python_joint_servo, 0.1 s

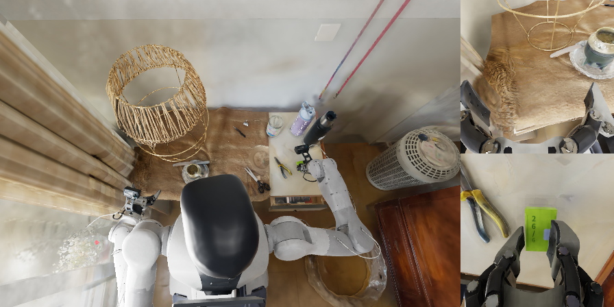R joints -118 -15 105 -105 -18 0 63, 373 -448 50, 33 8 -94, 22 -97 -1, 30. L joints 156 -83 -122 -131 68 -34 4, 252 353 163, 93 -24 -27, -25 -97 -3, 126. Camera 0 -28 1268, 35 -2 -94, -2 -100 1
right.servo_j([-2.064, -0.254, 1.840, -1.832, -0.322, -0.006, 1.101])
right.gripper.move(0.030)
left.servo_j([2.715, -1.453, -2.137, -2.292, 1.179, -0.588, 0.070])
left.gripper.move(0.126)

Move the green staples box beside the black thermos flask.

right.servo_j([-1.759, -0.190, 1.513, -1.782, -0.276, 0.065, 1.067])
right.gripper.move(0.000)
